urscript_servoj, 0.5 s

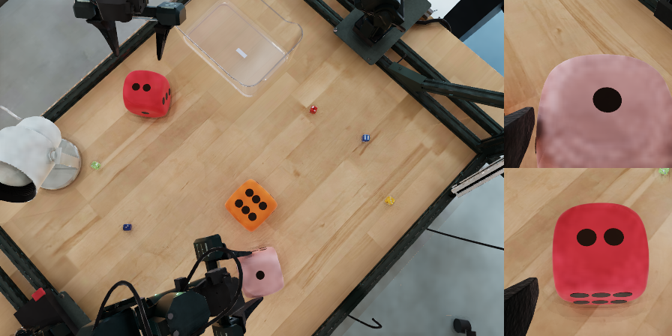R joints -46 140 124 -71 -45 -87, 277 -45 118, -45 54 -71, 76 65 0, 79. L joints -22 93 33 25 5 3, -182 102 80, -41 -70 -58, -86 51 0, 80. Camera -105 21 705, 11 -10 -99, -71 -71 0
servoj([-0.8033, 2.4357, 2.1638, -1.2433, -0.7885, -1.5209]) # right
rq_move(2) # right
servoj([-0.3759, 1.6219, 0.5690, 0.4311, 0.0911, 0.0530]) # left
rq_move(0) # left

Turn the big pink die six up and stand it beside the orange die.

rq_move(0) # right
servoj([-0.3823, 1.6371, 0.5736, 0.4435, 0.0790, 0.0456]) # left
rq_move(61) # left
